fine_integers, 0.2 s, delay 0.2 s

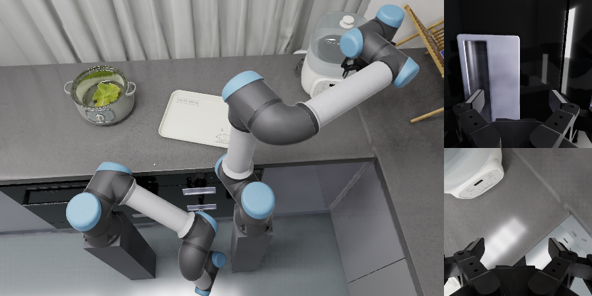R 371 -695 1012, 0 -1 -100, -71 -71 0, 85. L 209 -73 213, 94 0 35, -35 -1 94, 85. Camera -409 -144 1917, 51 -4 -86, -7 -100 0
37114,-69489,101197,28977,-11980,55,8495,20887,-7258,21281,9461,9367,13626,8488

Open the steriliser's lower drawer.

37115,-69493,101175,28977,-11980,54,8494,22299,-7593,22277,9469,9407,13588,8500
